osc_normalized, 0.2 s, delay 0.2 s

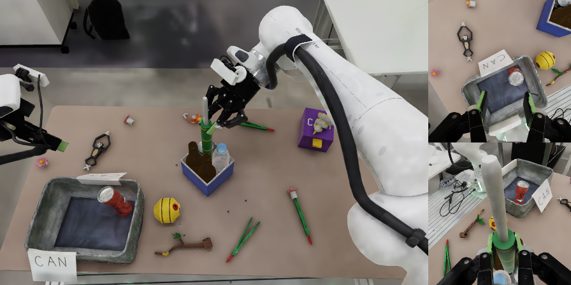R 477 0 288, -53 68 -51, 79 61 -1, 30. L 399 350 349, 19 -29 -94, -51 -85 15, 55. Camera 28 -5 952, 51 -2 -86, -2 -100 0

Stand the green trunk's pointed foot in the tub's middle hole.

[-0.001, 0.000, -0.108, 0.000, 0.000, 0.000, 1.00, 0.000, 0.000, 0.000, 0.000, 0.000, 0.000, -0.24]
